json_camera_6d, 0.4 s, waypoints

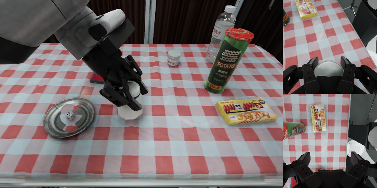R 225 -114 219, 0 73 68, 4 68 -73, 85. L -5 8 386, 60 68 42, -30 67 -68, 50. Camera 377, 2 -69 -72
{"right": {"position": [0.225, -0.114, 0.219], "rotation": [0.999, -0.026, 0.024, 0.035, 0.681, -0.731], "gripper": 0.085}, "left": {"position": [-0.005, 0.008, 0.386], "rotation": [0.746, -0.277, -0.605, -0.297, 0.675, -0.675], "gripper": 0.050}}

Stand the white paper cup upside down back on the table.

{"right": {"position": [0.225, -0.114, 0.219], "rotation": [0.999, -0.026, 0.024, 0.035, 0.681, -0.731], "gripper": 0.085}, "left": {"position": [0.012, 0.014, 0.410], "rotation": [0.749, -0.288, -0.596, -0.272, 0.688, -0.673], "gripper": 0.050}}
